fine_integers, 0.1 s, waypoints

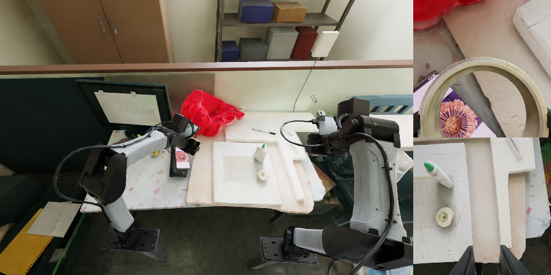R 270 -348 319, 46 1 -89, 1 -100 -1, 21. L 400 113 133, 48 -28 -83, -48 -88 2, 86. Camera -122 6 814, 65 3 -76, 6 -100 1
27010,-34778,31855,-30425,-72,-7360,2110,40037,11302,13299,27705,-6971,8365,8598

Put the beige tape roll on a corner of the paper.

27034,-34798,31864,-30439,-29,-7376,2164,38861,1784,13269,27801,-6985,8696,8076
